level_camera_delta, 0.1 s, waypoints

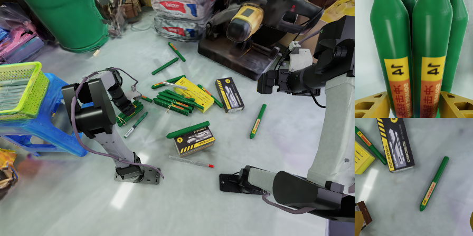R 309 402 315, 3 87 49, 100 1 -8, 94. L -297 675 406, 1 100 -4, 71 -3 -70, 41. Camera 712, -4 89 46, 100 5 0

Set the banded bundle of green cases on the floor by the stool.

R500500500 L497497502502498501489
